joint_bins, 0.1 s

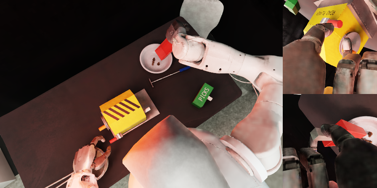R joints 56 -65 33 104 -141 47 -23, 496 -419 202, 13 -65 -75, -96 11 -26, 14, tips -49 -82 194, -46 -104 195, -28 -77 96, -8 -81 89, 10 -88 81. L joints 40 -89 15 128 -90 -19 -5, 304 153 128, 4 -64 -77, 100 6 0, 27, tips -52 75 195, -51 110 195, -29 79 95, -10 81 92, 9 87 81. Camera 188 45 1038, 22 -17 -96, -61 -79 0

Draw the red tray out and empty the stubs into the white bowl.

130 129 125 129 127 131 127 0 128 128 128 128 128 128 128 128 128 128 128 128 128 128 128 128 128 128 128 128 128 128 78 128 128 128 128 128 128 128 128 128 128 128 128 128 128 128
